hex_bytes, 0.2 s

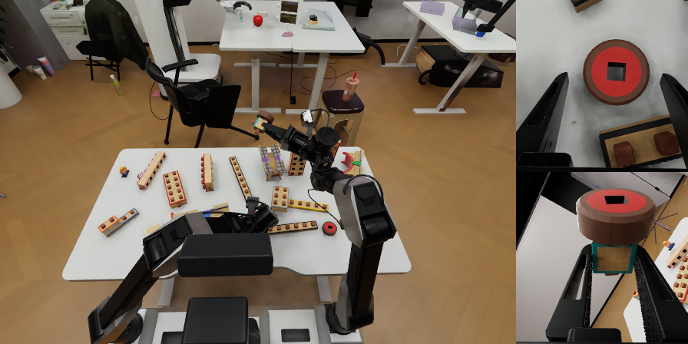R 28 459 538, -87 -20 44, 4 88 48, 31. L -10 782 404, 8 71 70, 99 1 -13, 73. Camera 804, 1 78 63, 100 -1 0

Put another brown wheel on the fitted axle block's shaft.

800800800800800800FFF7F97FA845800800800380
